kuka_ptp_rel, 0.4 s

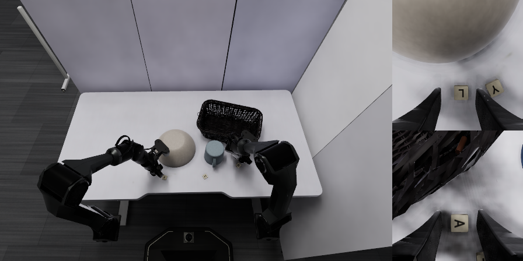R joints 29 107 -46 -40 35 107, 308 -245 13, 28 -32 -91, -75 -66 1, 39. L joints -31 90 -41 -6 33 26, 234 140 37, 14 -15 -98, -74 -67 0, 39. Camera -142 -29 946, 53 -1 -85, -1 -100 0

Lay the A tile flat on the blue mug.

R: PTP_REL {A1 0.00, A2 0.03, A3 -0.05, A4 -0.01, A5 0.01, A6 -0.08}
R: GRIP(0.0)
L: GRIP(38.5)
